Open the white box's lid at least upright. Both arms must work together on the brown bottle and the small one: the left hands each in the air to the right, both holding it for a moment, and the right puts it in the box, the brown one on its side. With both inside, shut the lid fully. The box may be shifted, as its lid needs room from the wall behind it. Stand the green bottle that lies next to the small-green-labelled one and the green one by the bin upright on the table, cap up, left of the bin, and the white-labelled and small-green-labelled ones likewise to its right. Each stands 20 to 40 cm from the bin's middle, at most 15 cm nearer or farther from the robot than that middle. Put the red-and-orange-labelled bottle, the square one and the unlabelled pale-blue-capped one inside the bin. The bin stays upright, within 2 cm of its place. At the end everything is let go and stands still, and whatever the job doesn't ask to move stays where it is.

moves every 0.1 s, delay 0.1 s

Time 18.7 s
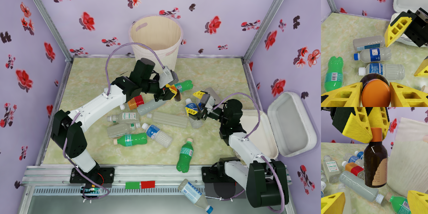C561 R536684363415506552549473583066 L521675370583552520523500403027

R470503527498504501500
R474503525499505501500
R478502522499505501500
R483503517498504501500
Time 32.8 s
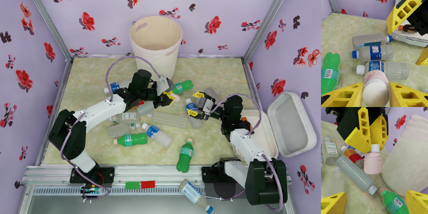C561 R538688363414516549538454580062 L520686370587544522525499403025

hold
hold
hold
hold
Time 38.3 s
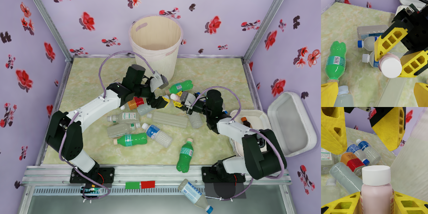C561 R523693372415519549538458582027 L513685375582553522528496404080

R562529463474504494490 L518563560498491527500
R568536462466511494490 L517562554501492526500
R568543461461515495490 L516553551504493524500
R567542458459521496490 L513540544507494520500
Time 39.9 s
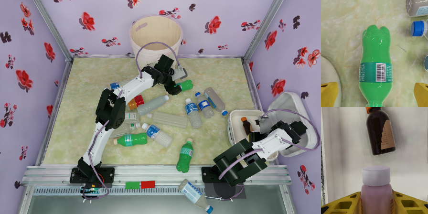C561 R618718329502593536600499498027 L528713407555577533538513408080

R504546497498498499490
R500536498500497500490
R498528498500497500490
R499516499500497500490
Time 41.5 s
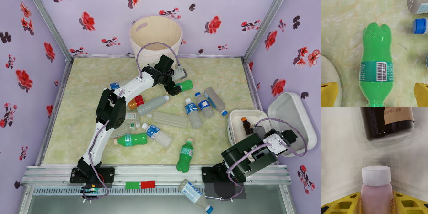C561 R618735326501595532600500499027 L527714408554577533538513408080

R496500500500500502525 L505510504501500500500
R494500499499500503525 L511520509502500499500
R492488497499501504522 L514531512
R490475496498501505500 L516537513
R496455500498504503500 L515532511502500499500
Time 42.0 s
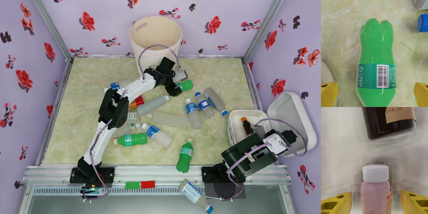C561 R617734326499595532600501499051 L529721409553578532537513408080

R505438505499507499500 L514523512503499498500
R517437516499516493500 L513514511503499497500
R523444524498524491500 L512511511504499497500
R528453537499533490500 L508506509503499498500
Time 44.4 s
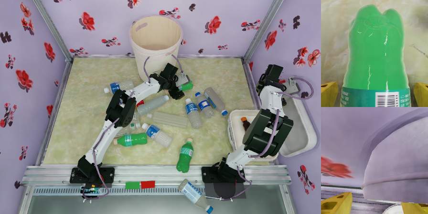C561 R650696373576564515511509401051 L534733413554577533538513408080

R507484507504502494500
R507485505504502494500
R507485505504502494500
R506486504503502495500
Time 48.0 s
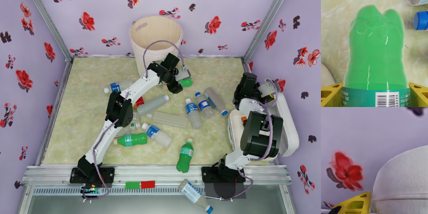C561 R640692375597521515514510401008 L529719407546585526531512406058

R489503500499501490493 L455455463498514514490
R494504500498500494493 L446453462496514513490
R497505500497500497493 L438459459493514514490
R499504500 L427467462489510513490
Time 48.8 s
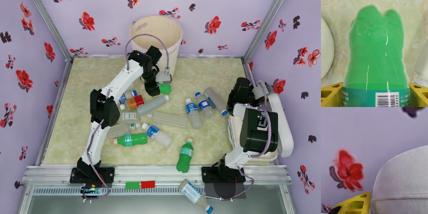C561 R637693375598511515514508401008 L497705394526596507516503401058

R499503500 L421476489481473495490
R499503500 L427479497481462491490
R499503500 L434481503481454488490
R499503500 L447482507481449485490
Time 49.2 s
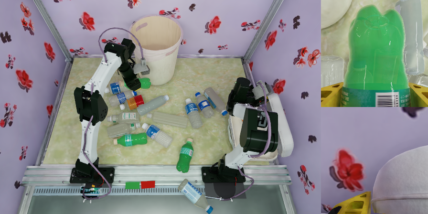C561 R637693375598511515514508401008 L474702398525597502540492409058

R499503500 L457483510482447483490
R499503500 L472484514482446481490
R499503500 L481489517481445480490
R499503500 L491495519479445478490
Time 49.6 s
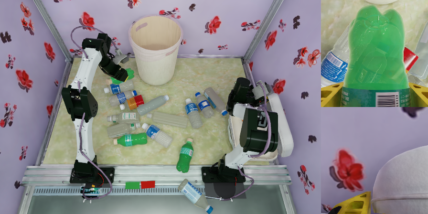C561 R637693375598511515514508401008 L454699407535593508582474448058

R499503500 L497496520478445476490
R499503500 L503492523478447474490
R499503500 L507488527479448472490
R499503500 L508486527478451468490
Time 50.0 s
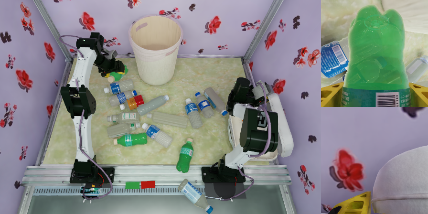C561 R637693375598511515514508401008 L451700414545589512589455503058

R500503500 L507487524477454465490
R500503500 L495487519475457464490
R500502500 L483487516474459463490
L471493510469459465490
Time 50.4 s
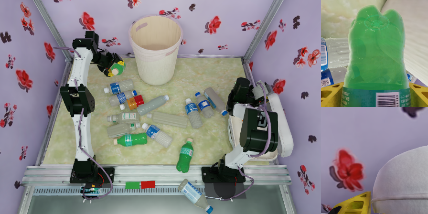C561 R637693375598511515514508401008 L450699422560578520562439549058

L464498506466459467490
L463501501463459470490
L464500499462459472490
L463499496462459473490
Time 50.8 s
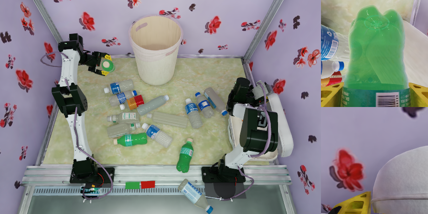C561 R637693375598511515514508401008 L436699426568568527518449584058

L461499494462459474490
L455499492466459476490
L450500491469460478490
L461516492478470483490
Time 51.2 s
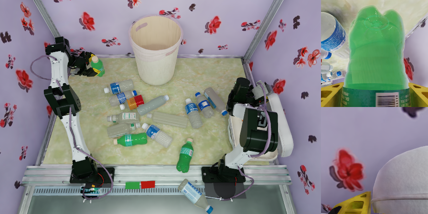C561 R637693375598511515514508401008 L420702426567566534472480594058

L474523495489480488490
L492526494495491492490
L501515497501496495490
L504498499505499497490
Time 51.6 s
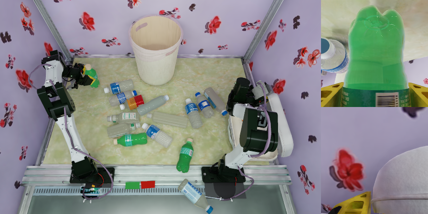C561 R637693375598511515514508401008 L410718423565567535451502587058

L504494497504499497490
L504493496502499497490
L503493495
L503492495
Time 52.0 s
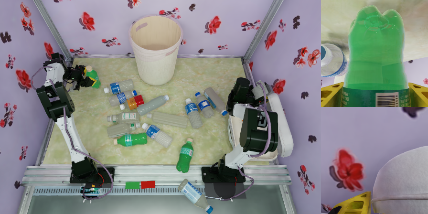C561 R637693375598511515514508401008 L411720423566565538451500587058

L502492494
L503493494
L503493494
L503493494
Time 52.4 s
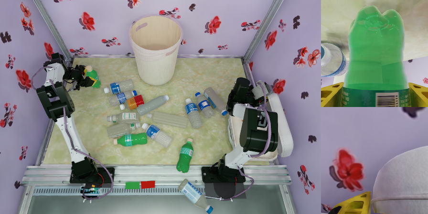C561 R637693375598511515514507401008 L411720423566565538451499587058

L502493495
L502493496
L503493497
L503493497
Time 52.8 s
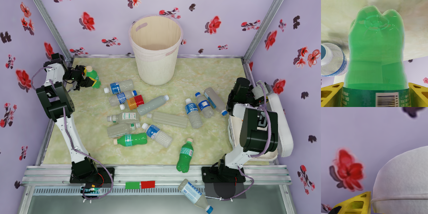C561 R637693375598511515514507401008 L411720423566564538450499587058

L502494497
L501495498
L501496499
L501497501
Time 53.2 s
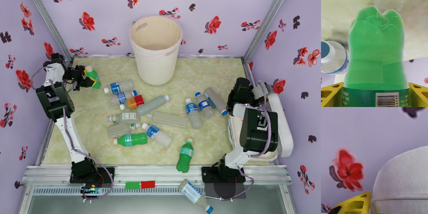C561 R637693375598511515514507401008 L412719422566565537450501587058

L501497501
L501498501
L500498501
L500498501
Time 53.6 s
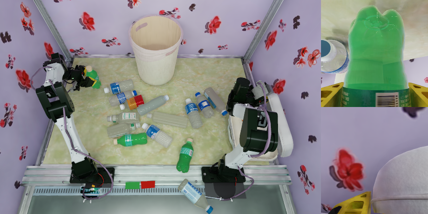C561 R637693375598511515514507401008 L412719422567564537450501587058

hold
hold
R500502498499501501529 L500499501500501501533
R500503497499502501529 L500499501500501501533
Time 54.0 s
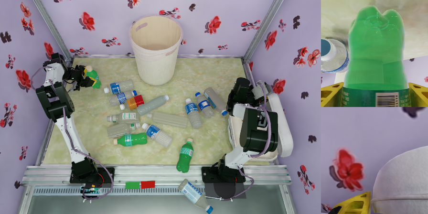C561 R637694375598511515515506401012 L412718422567564537450501587060

R489498494500503500521 L500499500500501501528
R477480497509504497500 L500500499500501501500
R466465503508503493500 L494492492499502500500
R462454507504503490500 L488483485498502500500
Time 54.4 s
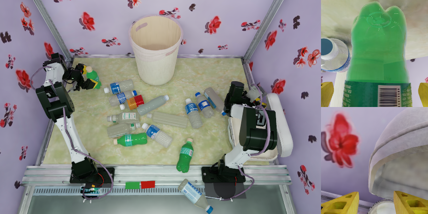C561 R632703372597518514518480404036 L412718421568564536450503587089

R468442512499504487500 L481468482501504501500
R473432518494504486500 L472460479503505502500
R488430518488506486500 L477448483513512510500
R500433514481508488500 L488446486522520517500
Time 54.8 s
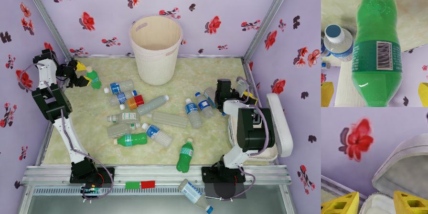C561 R621697377598513516521455413036 L406705418566564538453496588089

R523441509483507496500 L514460491526530522500
R539446506486506504500 L531469494529537526500
R552454498505503519500 L544480497530541528500
R554460496522500531500 L549486498531544530500
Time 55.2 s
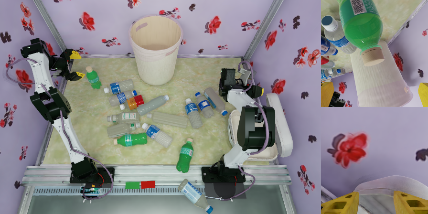C561 R627687379598516508518428433036 L408689417565564540479464591090

R543463491537499538500 L547494497530544531500
R532460488547501541500 L542501498529544532500
R521465480546503542500 L542511497525543533500
R513470477542503542500 L545518496520542535500
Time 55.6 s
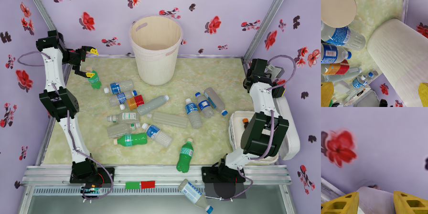C561 R643683374586550511540448424036 L427685416565569531528440575090

R504475475532501539500 L553523489511536537500
R498480474524499536500 L560526481504530539500
R495486475516496531500 L561525468498522538500
R494490474511494527500 L557525458494515537500
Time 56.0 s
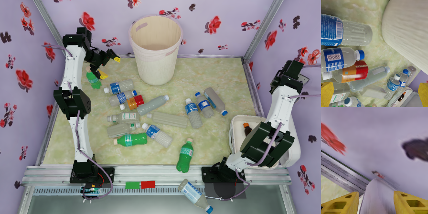C561 R647683363560577521552482417036 L450690411551584516570448549090

R484492483510495518500 L549527453495515536500
R476499480504499512500 L544529452497517535500
R462507479499503507500 L543532455501527534500
R455511477497507505500 L545532461505536533500
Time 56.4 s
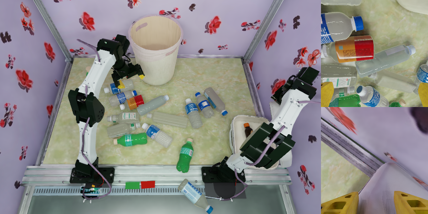C561 R641687361537588531562502422036 L474695393527596501592474529090

R453514479496508503500 L542531477510545529500
R459507496502508500500 L539531490513551525500
R469503512509508496500 L535535509515554523500
R475505519512508495500 L535538524517555521500
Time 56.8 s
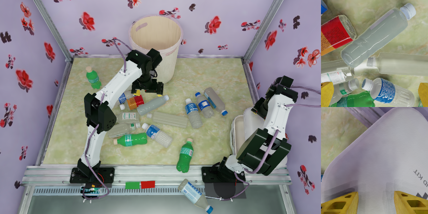C561 R621702351521597513566496425037 L493699379508600502598492482090

R483510522514508495500 L538538535519555519500
R490512526515508495500 L541535539521554517500
R500507530518509494500 L541531538521548515500
R506503535520508493500 L539529535520541514500
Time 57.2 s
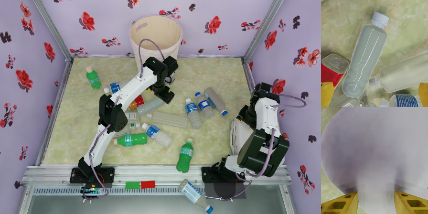C561 R608715346513599502569492428037 L505706383501599514576508436090

R510499538520508493500 L529526531517530512500
R510502536519508494500 L521524527514521510500
R509503534517508494500 L512521522510511508500
R509503531515508495500 L507518519508505506500
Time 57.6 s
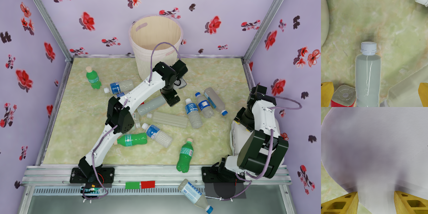C561 R607717346514599503569493428036 L514710387502597524553519418090

R510491531514507495500 L504518517506502505500
R510480529513506495500 L503519514505501506500
R506463535517500492500 L503519514505501506500
R502447541522493489500 L502519513505501506500
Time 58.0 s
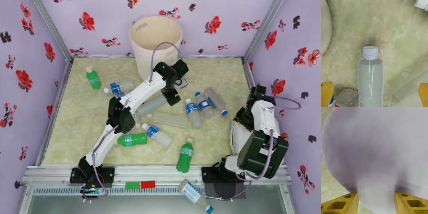C561 R606717346514599503569492428036 L515710388503596527551521417090

R498440545527489486500 L500518510503501506500
R497436548532486484500 L500512507503501504500
R499443542530490486500 L500507504
R503449539528495488500 L501501502
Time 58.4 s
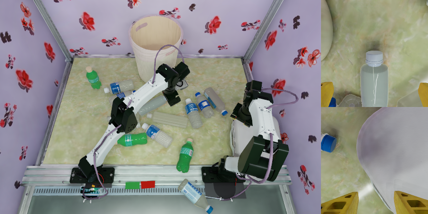C561 R601710350515598511580494440036 L515715391498596529549526417090

R509455537526500490500
R511458535525503490500
R513459535525505491500 L498499498
R513459535525505491500 L498499498
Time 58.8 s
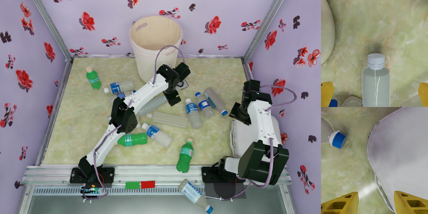C561 R599708351516598515584495446036 L516715391498595531549528417090

R513460535524505492500 L499497499
R513460534524506492500 L500494500
R512464532522505493500 L500494500
R509474527518505494500 L500493500
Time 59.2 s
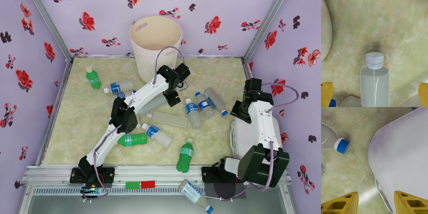C561 R600703353519596522584495445036 L515716391497595530548527417090

R507486522513504497500 L500494500
R504493518509503498500 L500494500
R504495514507502499500 L500494500
R502496510505501499500 L500494500
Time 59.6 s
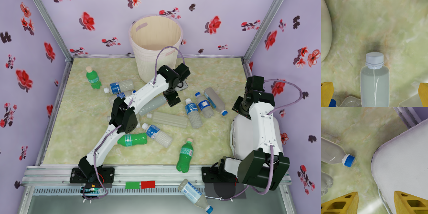C561 R602699357524592530582498442036 L515716391497595530548527417090

R501498506 L500494500
R500499503 L500494500
L500495500
L500497500
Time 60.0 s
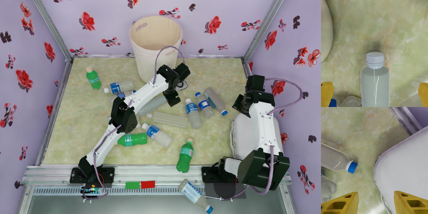C561 R603698359525591534581500441036 L515716391497595530549527417090

hold
hold
hold
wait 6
L502512508501499499460
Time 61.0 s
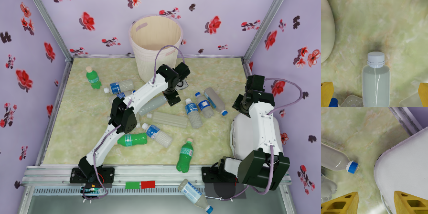C561 R602698360525591534581500441036 L515715391498595531549528417090

L504523516502499497460
L503534518502499498478
L501538519
L499533518502499498500
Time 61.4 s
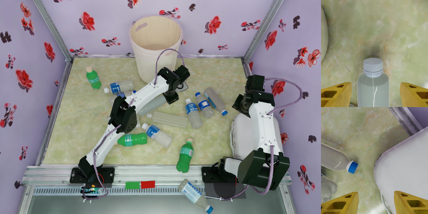C561 R602698360525591534581500441036 L516722392498595530549528417050

L499529517
L499525513500500499500
L498524510
L498521507
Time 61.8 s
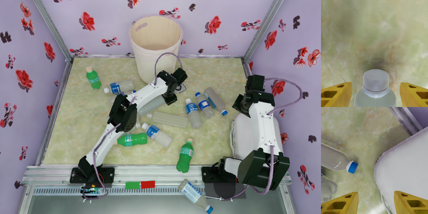C561 R602698360525591534581500441036 L515729396499595531550528418050

L497521504
L498517503
L498515502
L497515502
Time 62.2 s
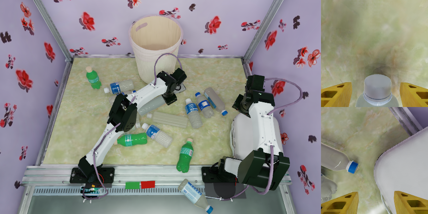C561 R602698360525591534581500441036 L515730397500595532550528418050

L497515501498500502500
L497514501498500502500
L497513501498500502500
L498513500
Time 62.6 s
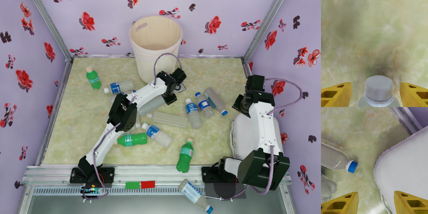C561 R602698359525591534581499441036 L515731397500595532550528418050

L499510499
L500505499
hold
L501498500
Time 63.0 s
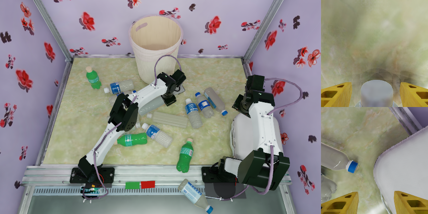C561 R602698359525591534581499441036 L514734397498595530549527417050

L501498500
L501498500
L501498500
L501498500
L501498500
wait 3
L501498500500500500460
L501498500500500500460
L500499500500500500470
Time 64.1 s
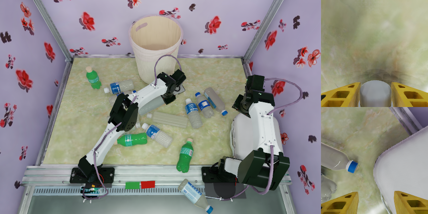C561 R602698359525591534581499441036 L515734397498595531550527418030

L499501498499500501471
L498502498499500501471
L498502498499500501471
L498501497
L496502496498499502490
L497492492498500503490
L498481488497500504490
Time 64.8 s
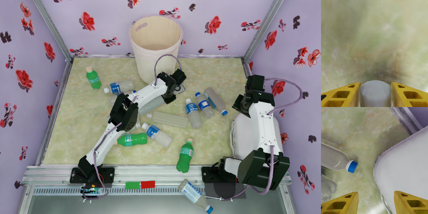C561 R602698359525591534581499441036 L515734397498595530550527418030

L501463491500503503490
L503451493503506502490
L503447495507511503490
L502447498511516505490
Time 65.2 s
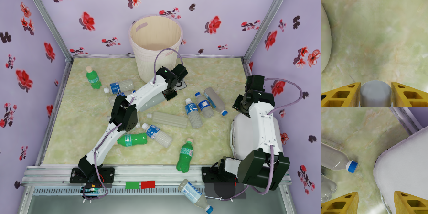C561 R602698359525591534581499441036 L516722397500595532548528417030

L498435501517523509490
L496414505524527509490
L496386508531531508490
L496371509536532507490
